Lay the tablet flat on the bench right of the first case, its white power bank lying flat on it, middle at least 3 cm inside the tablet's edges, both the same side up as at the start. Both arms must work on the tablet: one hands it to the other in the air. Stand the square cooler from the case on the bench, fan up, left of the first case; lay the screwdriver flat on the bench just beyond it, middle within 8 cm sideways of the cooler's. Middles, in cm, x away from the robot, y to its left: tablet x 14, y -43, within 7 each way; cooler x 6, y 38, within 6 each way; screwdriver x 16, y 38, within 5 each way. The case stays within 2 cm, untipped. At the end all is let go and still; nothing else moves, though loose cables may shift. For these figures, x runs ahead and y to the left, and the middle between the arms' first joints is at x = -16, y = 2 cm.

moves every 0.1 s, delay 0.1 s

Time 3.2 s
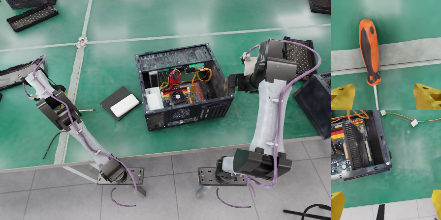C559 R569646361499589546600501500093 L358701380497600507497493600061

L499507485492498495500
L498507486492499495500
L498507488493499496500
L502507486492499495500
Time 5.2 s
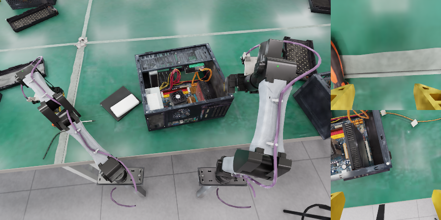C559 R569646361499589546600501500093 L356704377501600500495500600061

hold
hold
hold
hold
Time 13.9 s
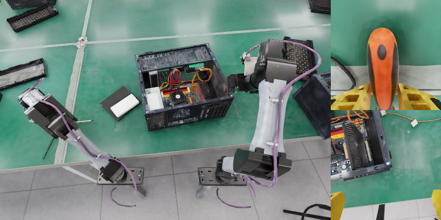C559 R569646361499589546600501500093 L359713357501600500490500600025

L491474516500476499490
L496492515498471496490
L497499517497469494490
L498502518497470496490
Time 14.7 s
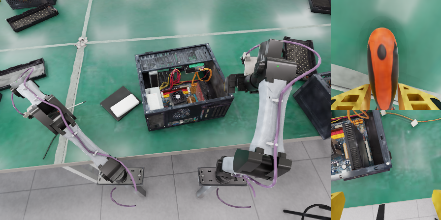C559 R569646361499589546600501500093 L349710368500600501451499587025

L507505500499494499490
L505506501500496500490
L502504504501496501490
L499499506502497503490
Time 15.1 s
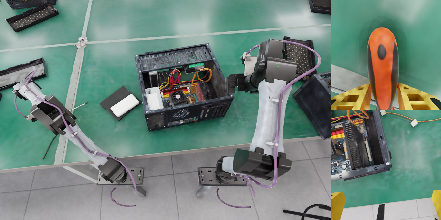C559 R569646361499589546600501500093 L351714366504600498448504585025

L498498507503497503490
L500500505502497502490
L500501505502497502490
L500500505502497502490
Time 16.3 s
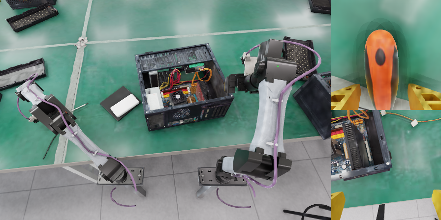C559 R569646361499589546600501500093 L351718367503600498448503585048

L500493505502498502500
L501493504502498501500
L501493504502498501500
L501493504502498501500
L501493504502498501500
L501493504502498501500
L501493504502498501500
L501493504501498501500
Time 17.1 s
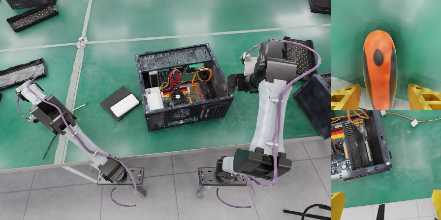C559 R569646361499589546600501500093 L351718367502600499447502585048

L501494504
L501493504
L500494503
L500493502
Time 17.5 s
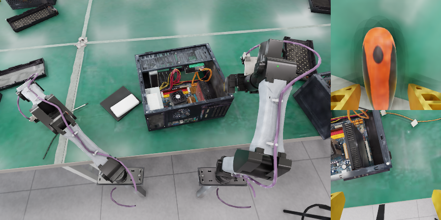C559 R569646361499589546600501500093 L351718367502600499447502584048

L500494502
L500494502
L500493502
L500494502
L500494502
L500494502
L500494502
L500493502
L500494502
L500494502
L499494502
L499494501
L499494501
L499494501
L499479501501500501540
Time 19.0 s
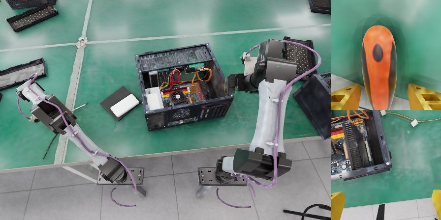C559 R569646361499589546600501500093 L351718367502600499446502584048

L499463502501499501540
L504450502502505501525
L513447499502510500506
L526466494500518497500
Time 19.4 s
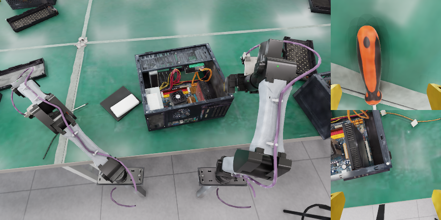C559 R569646361499589546600501500093 L349709370498600502447497584091

L531476495501524497500
L532485497502528498500
L528491501504530499500
L521493506507531501500
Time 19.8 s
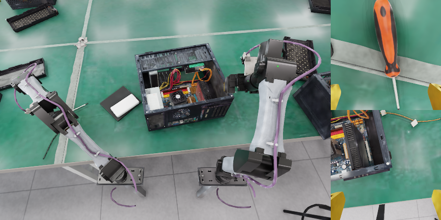C559 R569646361499589546600501500093 L358703367502600500463500593092

L518493509509531502500
L517492510510531502500
L517491510510531503500
L517491511510532503500
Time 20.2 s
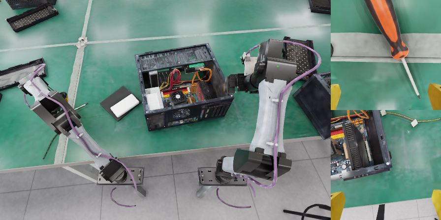C559 R569646361499589546600501500093 L365704367504600503490497599092

L518492510510532502500
L518492511510532502500
L519493510510532502500
L519492510510532502500
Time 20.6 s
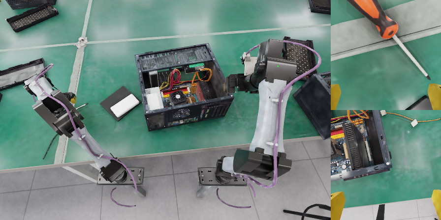C559 R569646361499589546600501500093 L373704368506600507521492597092

L520492510510532502500
L520492510510531502500
L521493509510531502500
L521493509510532502500
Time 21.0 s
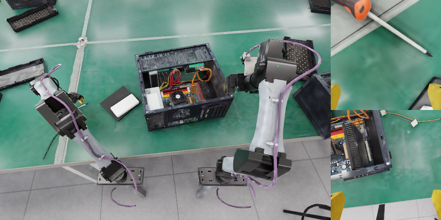C559 R569646361499589546600501500093 L379704369508599510543488589092

L521492509510532502500
L522492510511532502500
L523493510511531502500
L524493510511531502500
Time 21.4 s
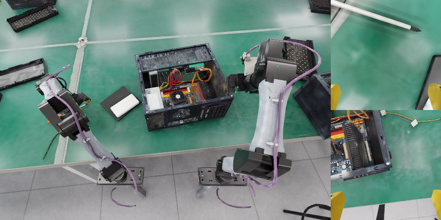C559 R569646361499589546600501500093 L386704370511599512566484573092

L523493510512531502500
L523493510512531502500
L523493509513531503500
L523493510513531503500
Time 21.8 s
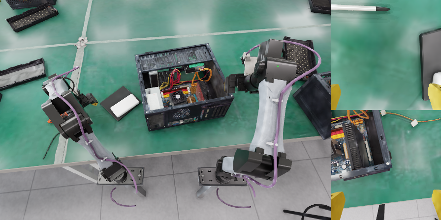C559 R569646361499589546600501500093 L393704371513598514584481551092

L523493510514531503500
L522493511514531503500
L522494510514531503500
L522493511514531503500
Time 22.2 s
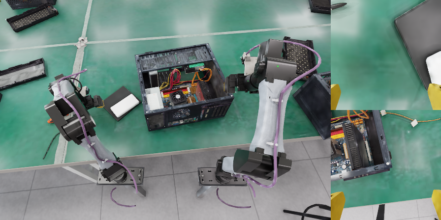C559 R569646361499589546600501500093 L400704371516597517595480526092

L522493511514531502500
L522493511514530502500
L523493510514530502500
L524493509514531502500
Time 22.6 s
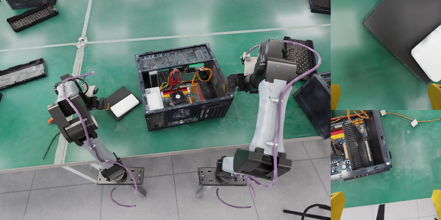C559 R569646361499589546600501500093 L407704372519596520598481498092

L524493509515531502500
L524493509515531502500
L524494509514531502500
L525493510514531502500
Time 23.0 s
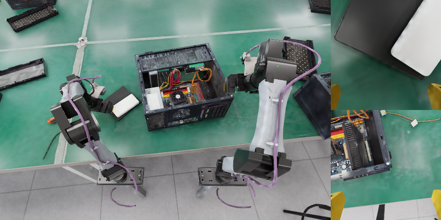C559 R569646361499589546600501500093 L414704373522595522594485470092

L525493510514530501500
L519493508512523500500
L517493507511520500500
L516494507511519500500
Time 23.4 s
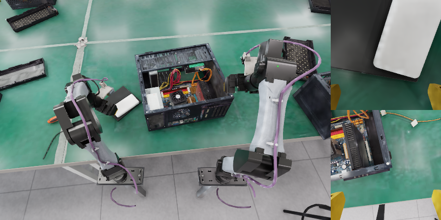C559 R569646361499589546600501500093 L420704374526594523585490448092

L517494506510518500500
L515493506509516499500
L514493506509515499500
L513493506509514499500
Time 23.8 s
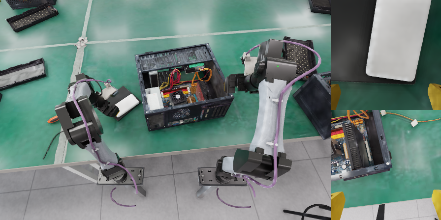C559 R569646361499589546600501500093 L423704375527593523577493436092

L514493506509514499500
L515493505509514499500
L512493505508511498500
L509494505507508498500
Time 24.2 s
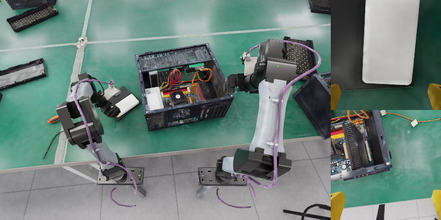C559 R569646361499589546600501500093 L426704375529593523570496428092

L506494505506506498500
L506494504505505498500
L506494504505504497500
L506494504505504497500
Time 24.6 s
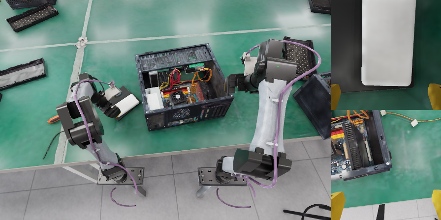C559 R569646361499589546600501500093 L427704375529593523568497427092

L505494505505504497500
L505494505505504497500
L505494505505504497500
L505494505505503498500
L505494505505503498500
L505494505505503498500
L505494505505503498500
L505494504505503497500
L505494504505503497500
L505494504505503497500
L505494504505503498500
L505494504504503498500
L505494504504503497500
L505494504505503498500
L504494505505503498500
L504494505505503498500
L505494504505503498500
L505494504505503498500
L505494504505503497500
L508500507506504497500
L511506510507505496500
L511505509506505496500
L509508509506505496500
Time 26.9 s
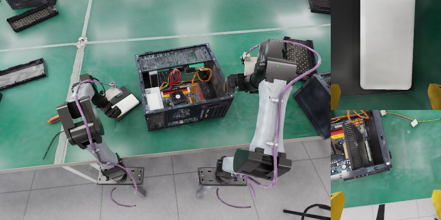C559 R569646361499589546600501500093 L428705376530592525567498425092

L507511509505504496500
L507514507504504496500
L507514506504504496500
L507514506503504496500
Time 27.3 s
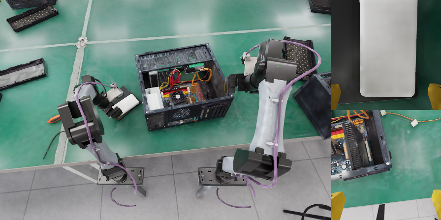C559 R569646361499589546600501500093 L428707377530592527566500425092

L507514505503504496500
L506514505503504496500
L506514504503504496500
L506511504502504496500
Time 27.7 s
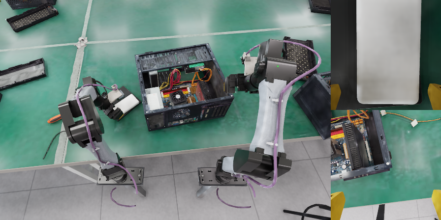C559 R569646361499589546600501500093 L428710377530591527566500425092

L506508505502504497500
L506505504502504497500
L506504504502504497500
L506504503502504497500
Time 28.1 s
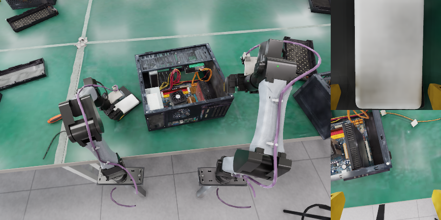C559 R569646361499589546600501500093 L429712378530591527566501425092

L505504503502504497500
L505504503502503497500
L505504503502503496500
L505504503502503496500
L506504503502503496500
L506504503502503496500
L506504502502503496500
L506505502502503496500
L506505502501503496500
L506504503502503496500
L505504503502503496500
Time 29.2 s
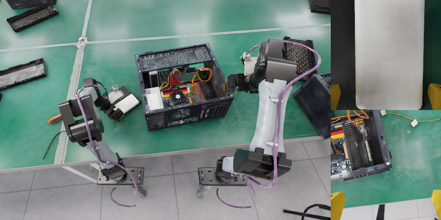C559 R569646361499589546600501500093 L429712378530591528566501425092

L505503503502503496500
L506503502502503496500
L506504502501503496500
L506504502501503496500
L506504502501503496500
L505504502502503496500
L506504502502503496500
L505503502501503497500
L504503502501503498500
L504503502501503498500
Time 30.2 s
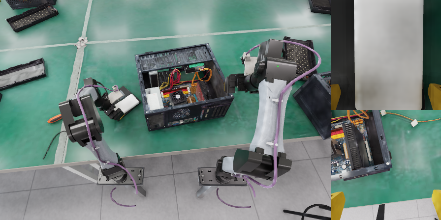C559 R569646361499589546600501500093 L429712378531591528565501424092

L503502502501503498500
L504502502501503498500
L504501502501503498460
L503500502501503498460
L503500503501502498460
L503500503502502498460
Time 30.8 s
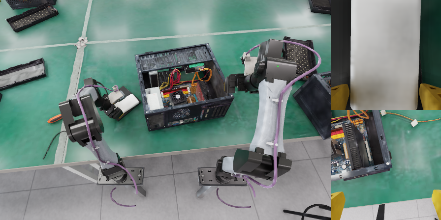C559 R569646361499589546600501500093 L429712378532591528565500424073

L499489503502502499460
L496478502501501499490
L493469516502496499490
L491461531504491499490
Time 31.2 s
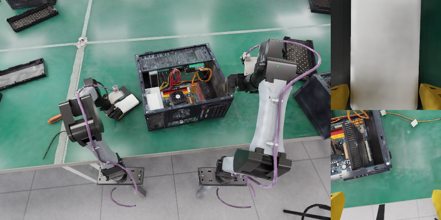C559 R569646361499589546600501500093 L429711377532591526565499424073

L493466546507487498490
L495478551506485496490
L500490548505485495490
L500492551505484495490
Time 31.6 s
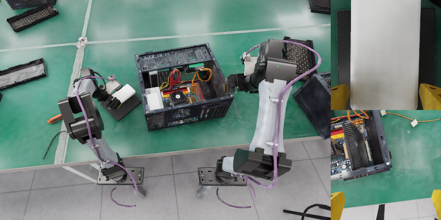C559 R569646361499589546600501500093 L427705389529591531574500433073

L498487557509483496490
L495481564512483497490
L494480567514483498490
L494480568514482498490
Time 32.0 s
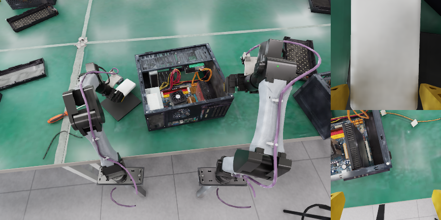C559 R569646361499589546600501500093 L427706399526590534582498443073

L494480567514483498490
L494480567514483498490
L493478566515483498490
L493477562515485498490
